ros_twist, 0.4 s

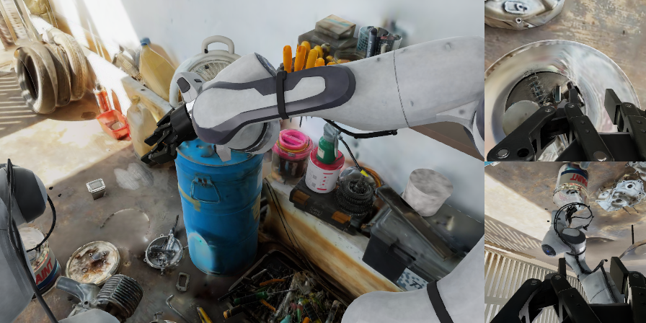R 484 189 650, 9 75 -65, -99 0 -14, 51. L 522 751 189, -20 38 -90, 60 78 20, 34. Camera -110 5 1150, 74 -4 -67, -3 -100 2

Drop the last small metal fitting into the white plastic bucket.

right_twist: {linear: {x: 0.000, y: 0.000, z: 0.000}, angular: {x: 0.00, y: 0.00, z: 0.00}}
right_gripper: {position: 0.051}
left_twist: {linear: {x: 0.011, y: -0.018, z: 0.168}, angular: {x: -0.47, y: -0.21, z: 0.27}}
left_gripper: {position: 0.053}
